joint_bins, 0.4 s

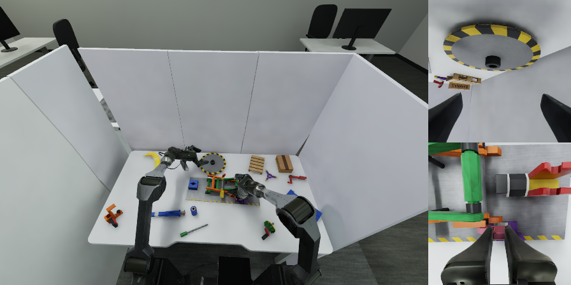R joints 36 115 -70 -14 40 47, 345 -102 50, 23 -1 -97, -3 -100 0, 14. L joints -2 139 -112 -65 50 -85, 572 128 97, 41 -71 -57, 86 51 -3, 99. Camera -95 19 944, 68 4 -73, 5 -100 0

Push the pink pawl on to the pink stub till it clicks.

126 130 124 129 130 125 0 128 128 128 128 128 128 255
